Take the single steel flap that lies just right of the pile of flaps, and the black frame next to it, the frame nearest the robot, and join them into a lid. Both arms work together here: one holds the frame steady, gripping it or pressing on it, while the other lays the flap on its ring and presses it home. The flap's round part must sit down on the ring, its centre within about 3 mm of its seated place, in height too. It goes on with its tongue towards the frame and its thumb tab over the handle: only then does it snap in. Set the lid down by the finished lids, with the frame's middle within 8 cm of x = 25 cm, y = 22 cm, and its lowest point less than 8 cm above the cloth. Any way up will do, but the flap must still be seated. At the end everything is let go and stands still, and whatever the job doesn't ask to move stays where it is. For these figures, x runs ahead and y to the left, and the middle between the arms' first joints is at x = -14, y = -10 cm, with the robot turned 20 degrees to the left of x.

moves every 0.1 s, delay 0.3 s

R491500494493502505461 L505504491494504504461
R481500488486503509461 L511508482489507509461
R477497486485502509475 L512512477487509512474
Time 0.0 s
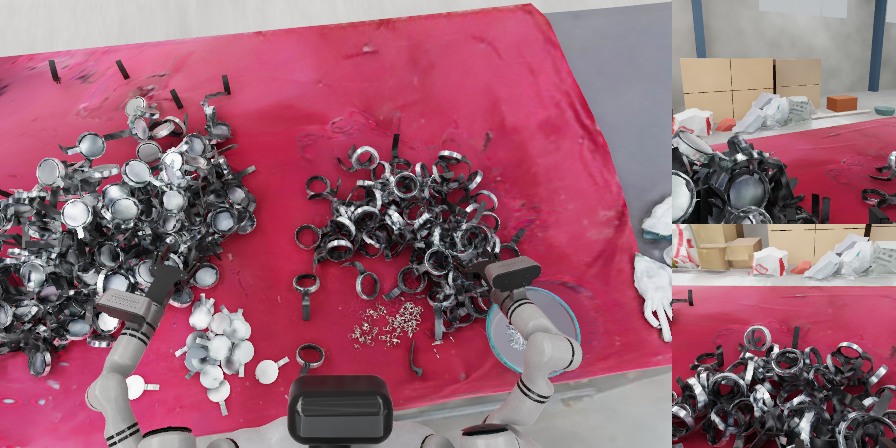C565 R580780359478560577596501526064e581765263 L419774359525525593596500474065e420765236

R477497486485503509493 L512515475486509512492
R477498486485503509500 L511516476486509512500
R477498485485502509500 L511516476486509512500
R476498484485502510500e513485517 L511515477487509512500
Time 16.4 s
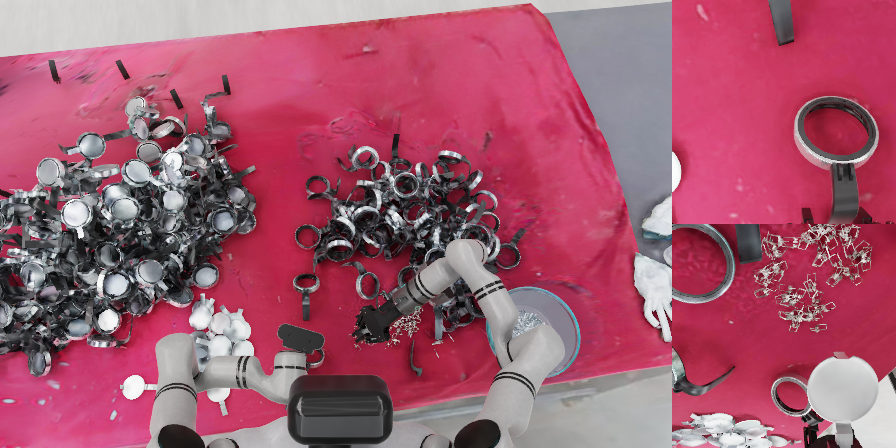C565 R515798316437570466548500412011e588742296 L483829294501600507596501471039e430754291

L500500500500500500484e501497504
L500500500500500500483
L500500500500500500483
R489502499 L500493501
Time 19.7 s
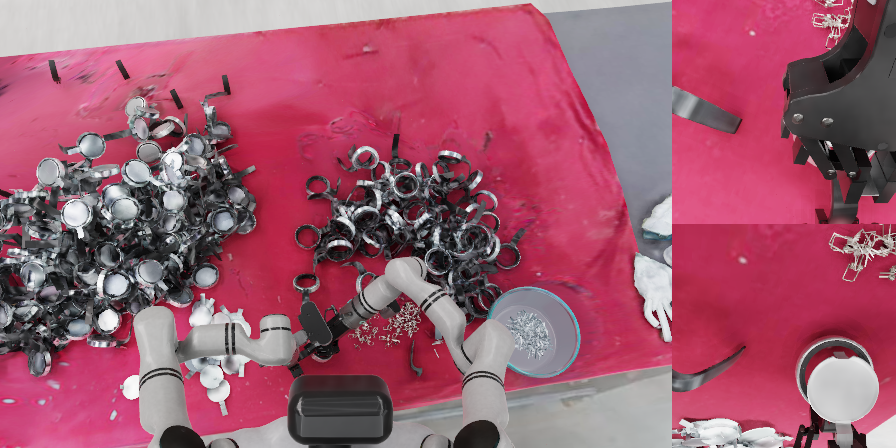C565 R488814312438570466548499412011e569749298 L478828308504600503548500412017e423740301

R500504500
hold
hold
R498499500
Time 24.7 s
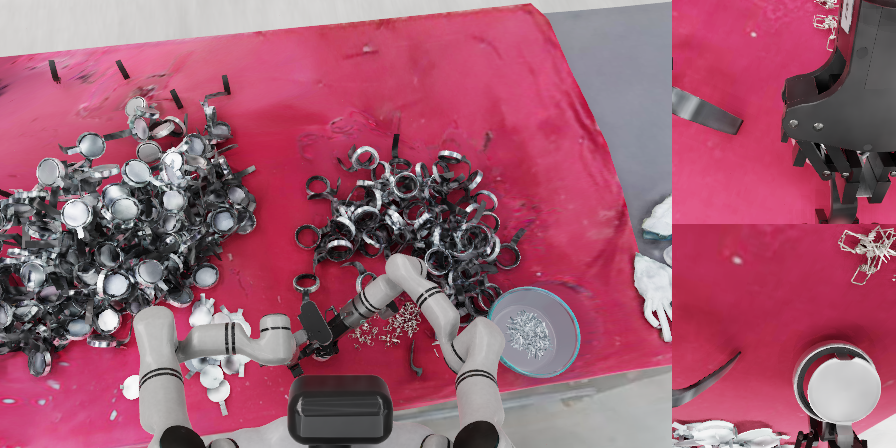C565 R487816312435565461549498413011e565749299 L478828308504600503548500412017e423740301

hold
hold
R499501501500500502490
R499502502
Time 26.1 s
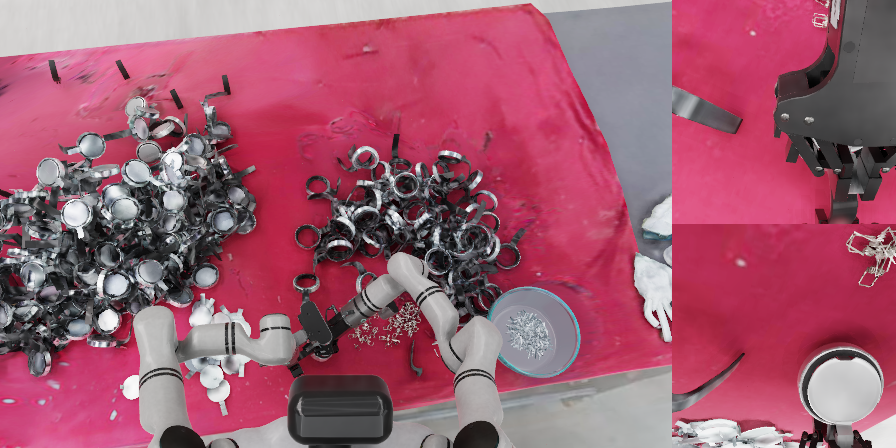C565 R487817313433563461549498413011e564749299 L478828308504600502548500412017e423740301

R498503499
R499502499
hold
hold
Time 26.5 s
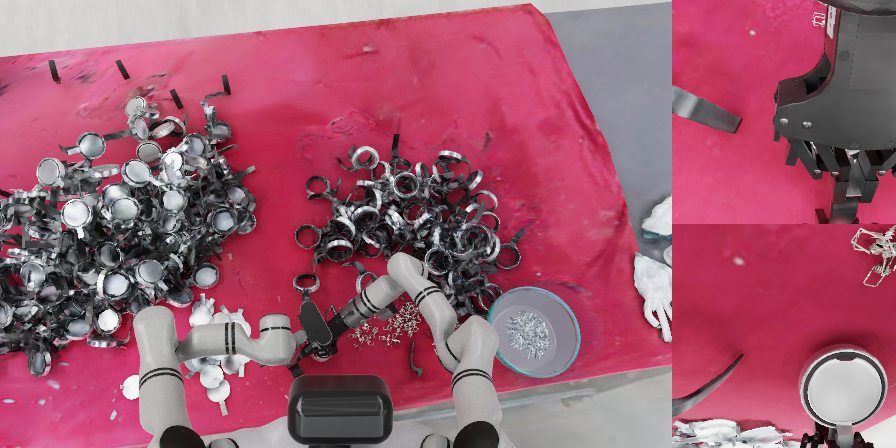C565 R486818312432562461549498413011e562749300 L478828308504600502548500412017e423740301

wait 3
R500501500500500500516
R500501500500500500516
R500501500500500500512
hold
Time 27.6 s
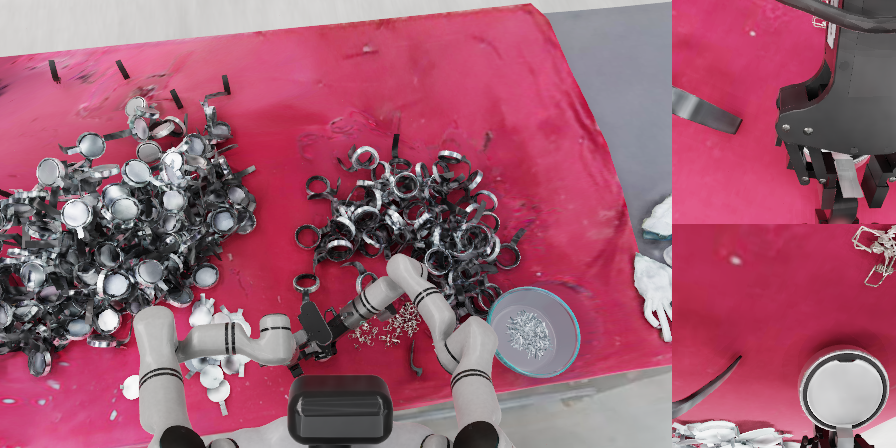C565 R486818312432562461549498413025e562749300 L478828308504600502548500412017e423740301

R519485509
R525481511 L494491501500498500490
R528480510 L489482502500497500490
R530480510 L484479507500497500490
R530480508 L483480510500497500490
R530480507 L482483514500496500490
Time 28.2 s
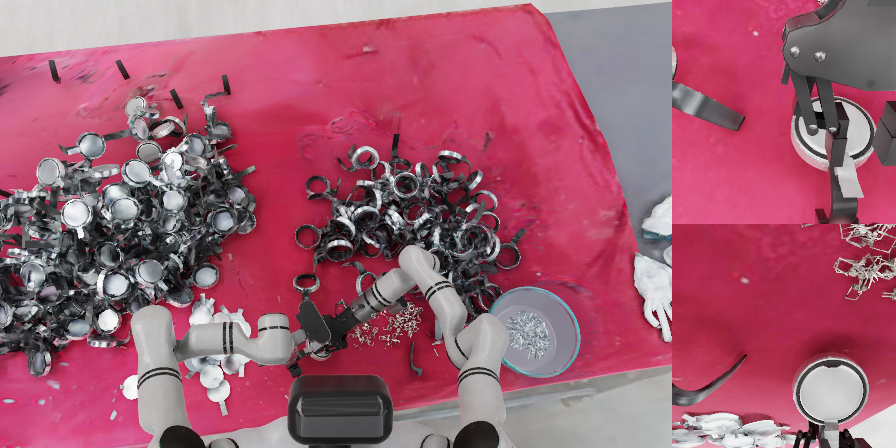C565 R493812315432562460549499413025e567747301 L477826308504600503549500413017e422739301

R530479506 L483485515500497500490
R523483504 L483487518500497500490
R515488503 L484489520500496500490
R509492501 L484492522500496500490
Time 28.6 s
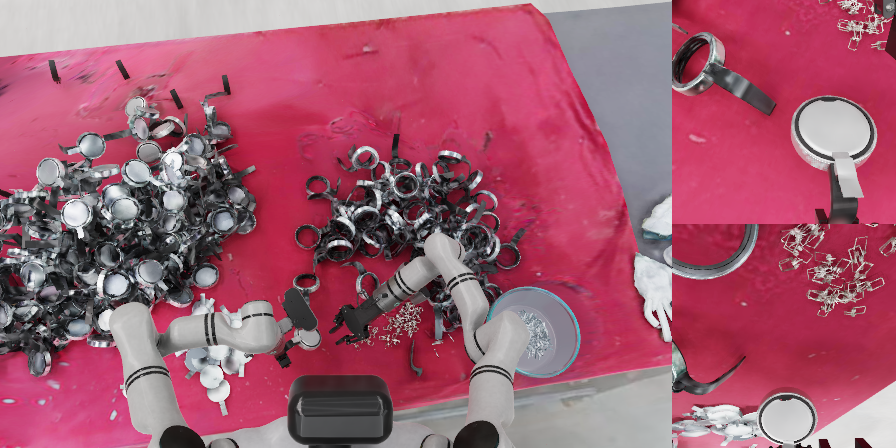C565 R505804319432562460549498413025e575743302 L471818312504600503552500415017e416734302

R506494501 L486494522500497500490
R505495500 L487496523500496500490
R504495500 L488497523500496499490
R504494500 L488499524501497499490
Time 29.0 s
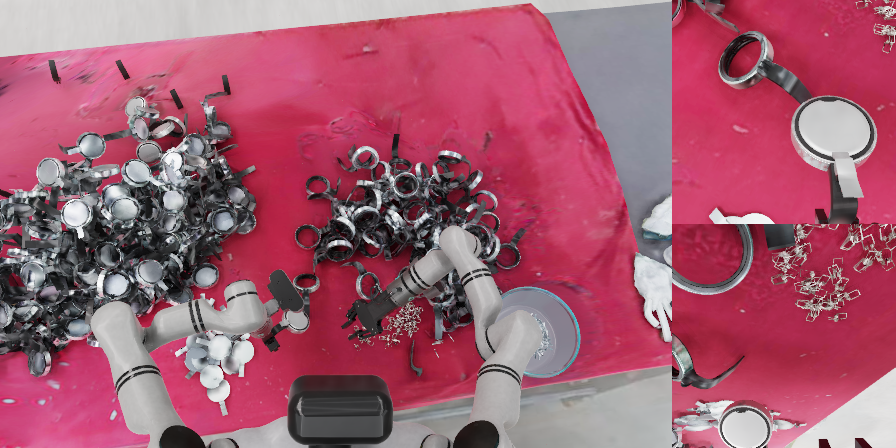C565 R511800320432562461549499413025e579740302 L464814321504600503556500417017e411729301

R503494500 L488501524501497500490
R503494499 L489503523500496500490
R502494499 L491503524500496499490
R501496500 L493505524500497499490
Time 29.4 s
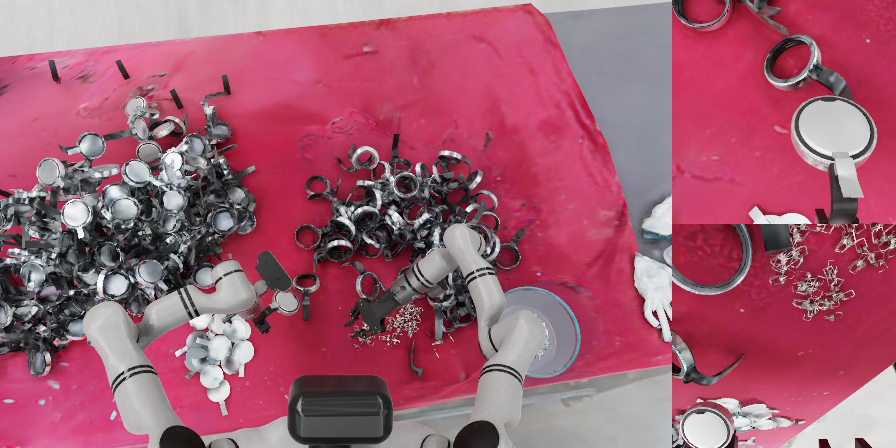C565 R512798320432562461549499413025e580739302 L458813331504600504559501420017e410727301

L494507524500497499490
L495510523500497499490
L495512522500497499490
L497514520500497499490
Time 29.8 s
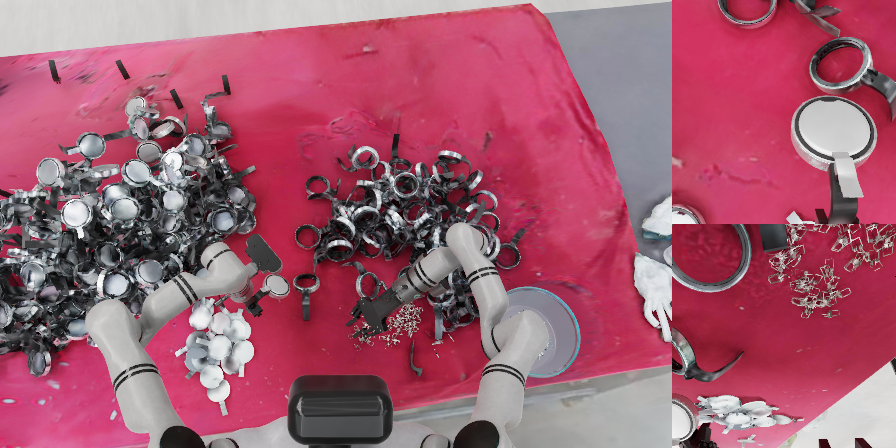C565 R513796320432562461549499413025e581739302 L453816341504600504563501423017e412727302

L499514517
L501509511500499499490
L502508508500498499490
L501509508501497499490
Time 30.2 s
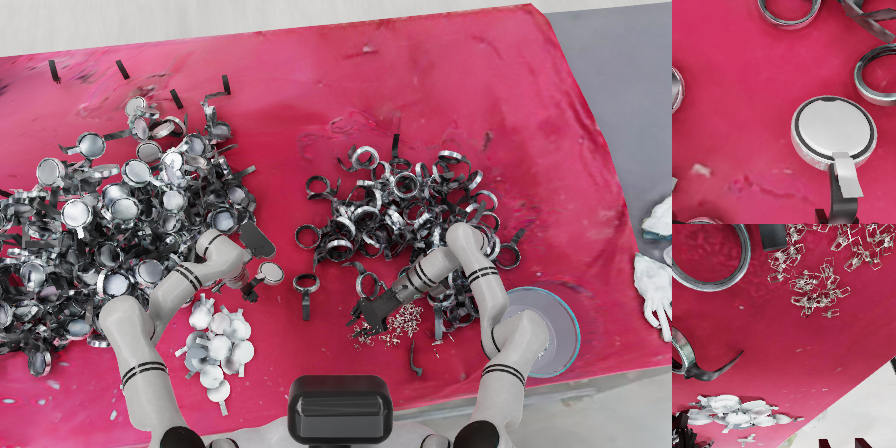C565 R513796320432562461549498413025e581739302 L449822351504600504567501426017e417729304

L501507505
L501505503500498500490
L500505503500498500490
L502505504500498499490
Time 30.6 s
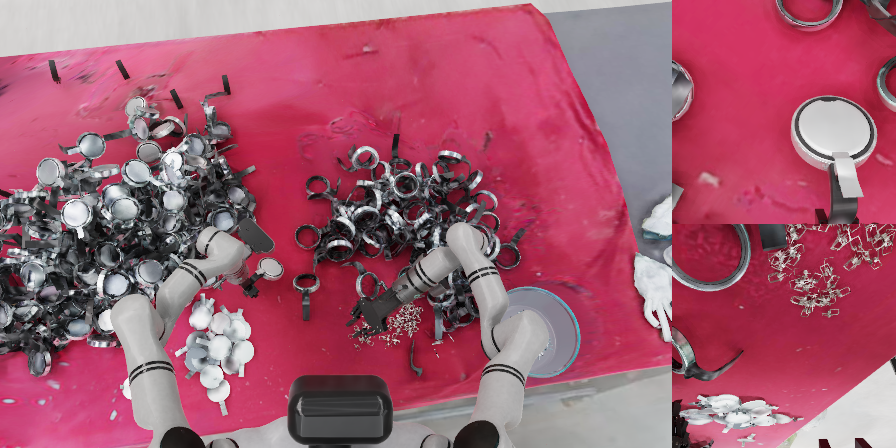C565 R513796320432562461549498413025e581739302 L449825353505600505569500428017e420730305

L501505503500497499490
L502505502500497499490
L502506502501497499490
L502506503501497500490
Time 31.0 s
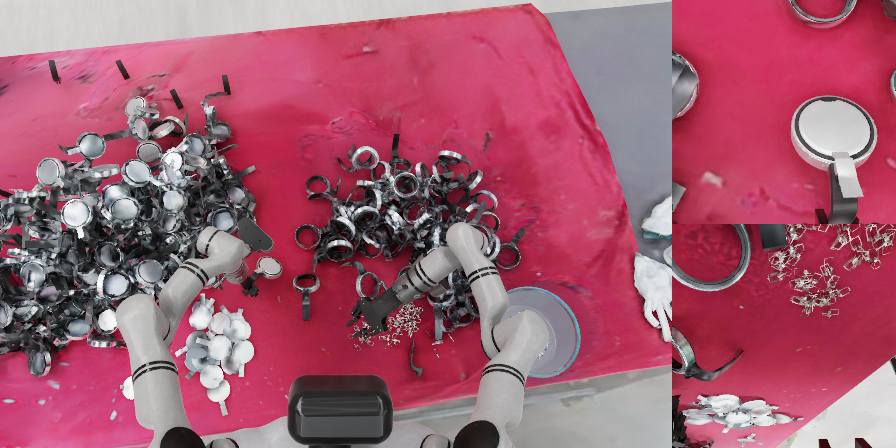C565 R513796320432562461549498413025e581739302 L449827355505600505572500431017e421732305

L501506502500497500490
L501503501
hold
hold
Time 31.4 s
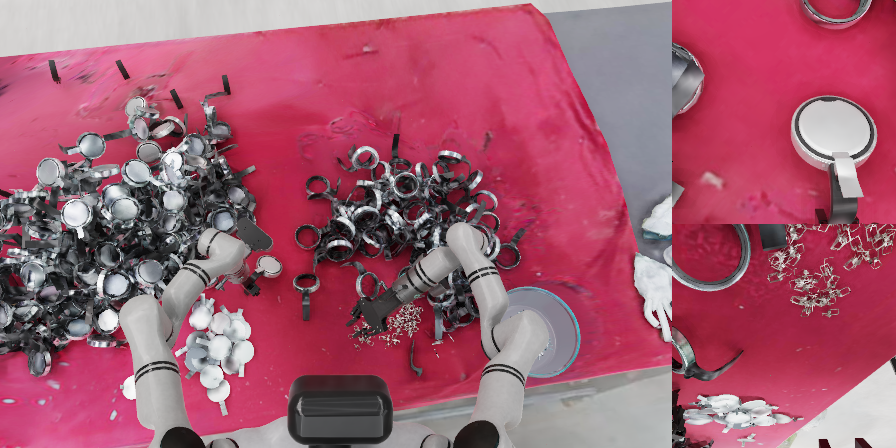C565 R513796320432562461549498413025e581739302 L449829355505600506575500434017e422732305

hold
L501501500500500500518
L501501500500500500518
L501500500500500500515
hold
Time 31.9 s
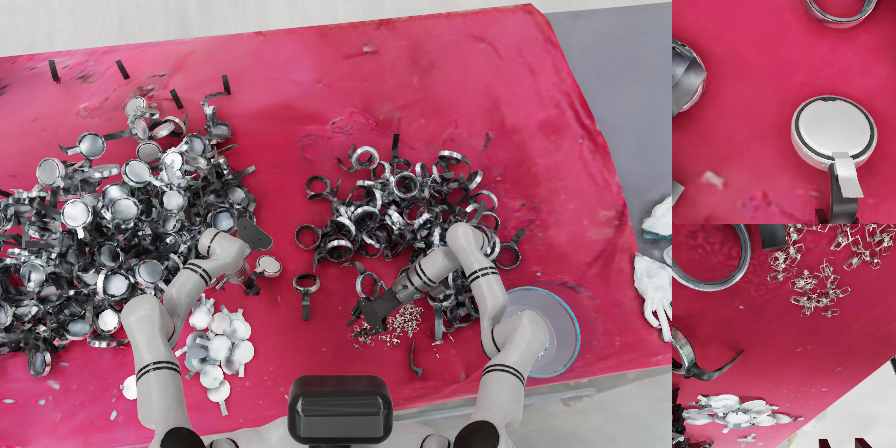C565 R513796320432562461549498413025e581739302 L449829355505600506575500434018e423733305

hold
hold
hold
L499488499
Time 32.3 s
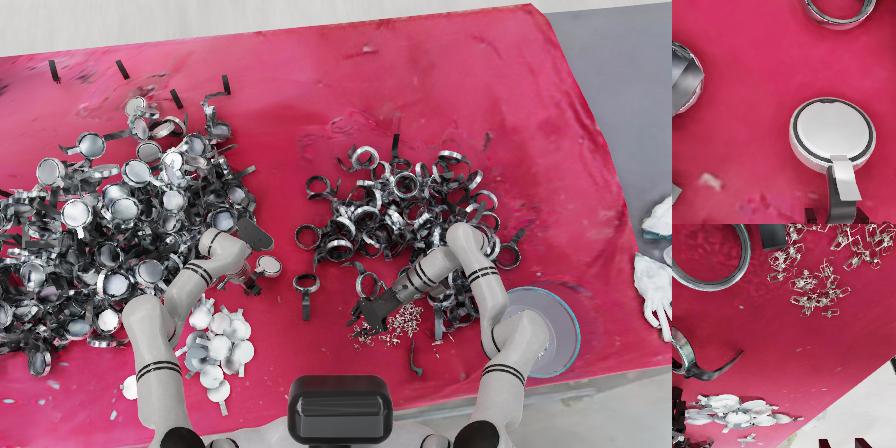C565 R513796320432562461549498413025e581739302 L449830356505600506575500434034e423732305

L498476499
L496463500
L496455499
L497458500
L497465500
L499481500
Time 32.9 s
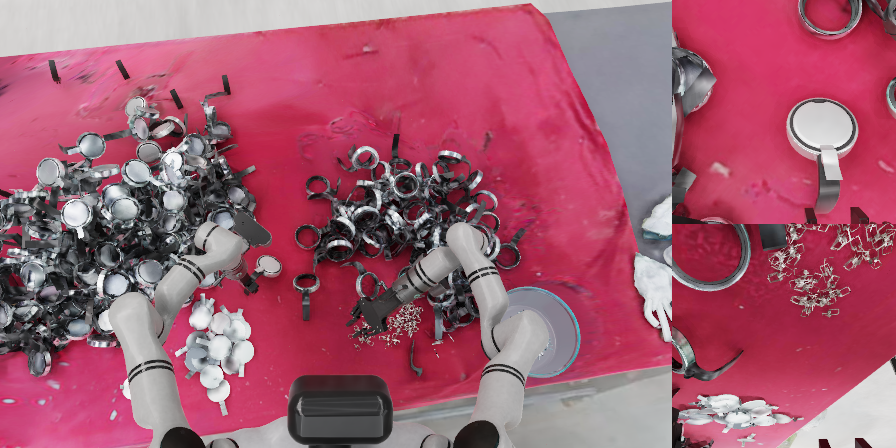C565 R513796320432562461549498413025e581739302 L449818354505600505575500434034e419728306

L500494501
hold
hold
hold
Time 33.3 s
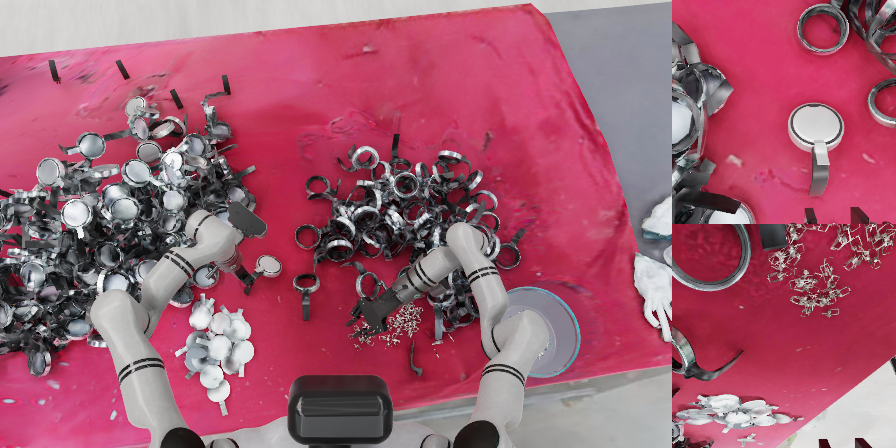C565 R513796320432562461549498413025e581739302 L448807354504600506575500434034e415722306

hold
hold
hold
hold
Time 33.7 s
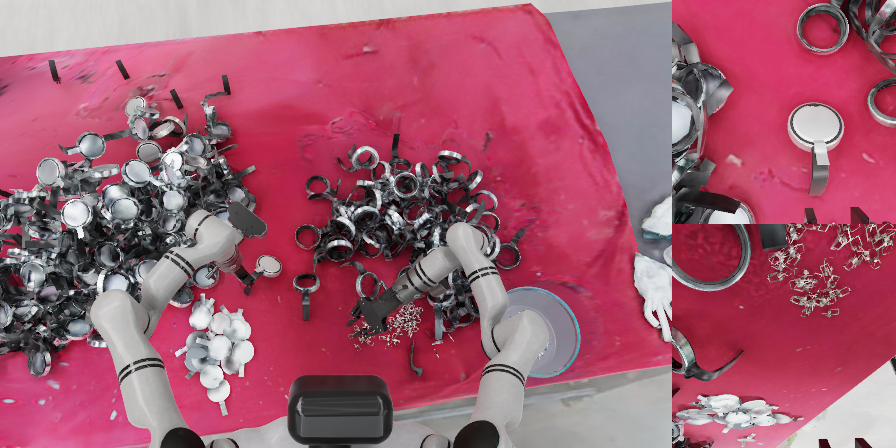C565 R513796320432562461549498413025e581739302 L448807354504600506575500434034e415722306

hold
hold
hold
hold
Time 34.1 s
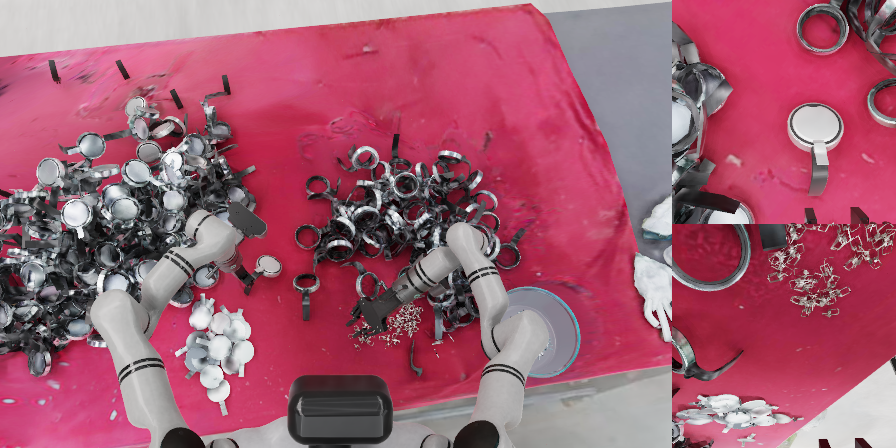C565 R513796320432562461549498413025e581739302 L448807354505600506575500434034e415722306

hold
hold
hold
hold
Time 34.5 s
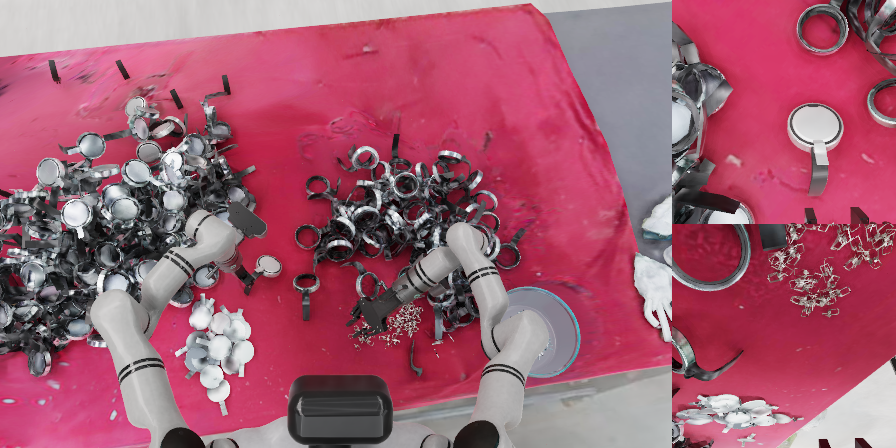C565 R513796320432562461549498413025e581739302 L448807354505600506575500434034e415722306

done
